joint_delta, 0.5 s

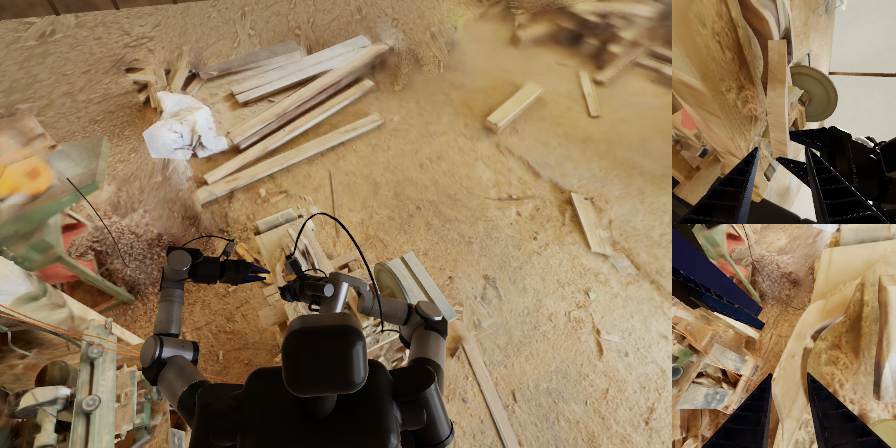R joints -57 -29 47 -111 -39 64 -44, 429 111 74, 49 63 -61, 60 -75 -29, 33. L joints -49 50 -15 -57 114 88 85, 460 169 99, 12 -88 -46, 2 -46 89, 45. Camera -117 -41 1228, 56 -3 -83, -8 -100 -2

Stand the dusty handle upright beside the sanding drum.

R580500481435573487582467 L490485491500492487493499
